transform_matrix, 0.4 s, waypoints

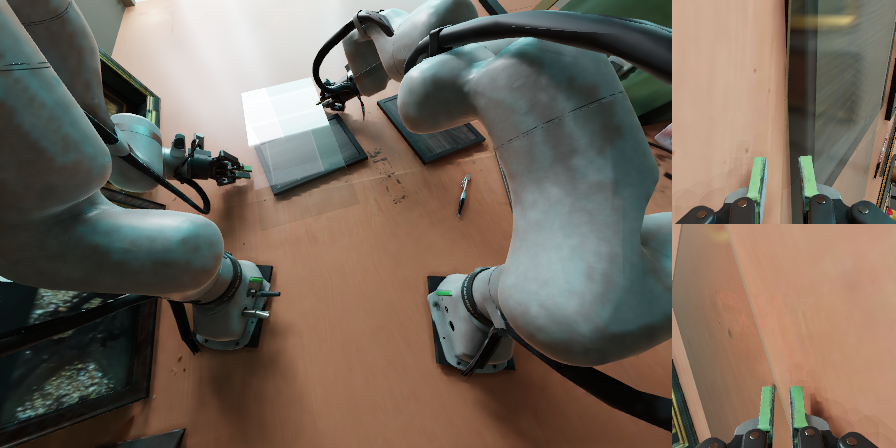R 736 147 23, 14 81 -57, -10 -56 -82, 15. L 372 365 31, 34 -76 -56, 27 -49 83, 26. Camera -61 6 600, 41 6 -91, 7 -100 -3
right matrix: 0.985 -0.103 0.139 0.736 -0.173 -0.564 0.807 0.147 -0.005 -0.819 -0.574 0.023; gripper: 0.015
left matrix: 0.900 0.270 0.341 0.372 0.434 -0.492 -0.755 0.365 -0.036 0.828 -0.560 0.031; gripper: 0.026

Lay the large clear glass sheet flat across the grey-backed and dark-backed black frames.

right matrix: 0.985 -0.103 0.139 0.736 -0.173 -0.564 0.808 0.147 -0.005 -0.820 -0.573 0.023; gripper: 0.000
left matrix: 0.905 0.248 0.345 0.360 0.425 -0.519 -0.742 0.366 -0.005 0.818 -0.575 0.020
